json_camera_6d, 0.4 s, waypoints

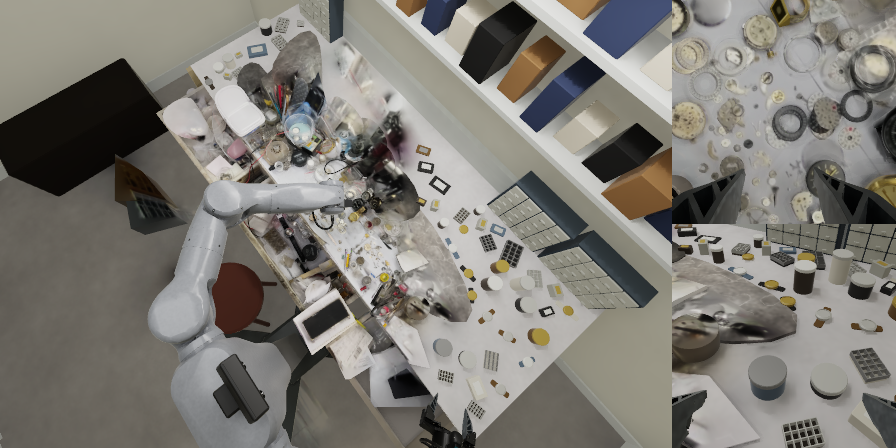R 324 509 875, 42 -54 73, 88 45 -17, 82. L -11 -59 1192, -1 7 100, 100 -5 1, 36. Camera 1187, 0 -28 -96
{"right": {"position": [0.324, 0.509, 0.875], "rotation": [0.236, -0.707, -0.667, 0.875, 0.452, -0.170], "gripper": 0.082}, "left": {"position": [-0.011, -0.059, 1.192], "rotation": [-0.046, -0.996, 0.071, 0.999, -0.046, 0.012], "gripper": 0.036}}

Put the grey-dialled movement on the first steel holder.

{"right": {"position": [0.324, 0.509, 0.875], "rotation": [0.236, -0.707, -0.667, 0.875, 0.452, -0.170], "gripper": 0.082}, "left": {"position": [0.023, -0.041, 1.211], "rotation": [-0.154, -0.980, 0.124, 0.988, -0.150, 0.043], "gripper": 0.036}}
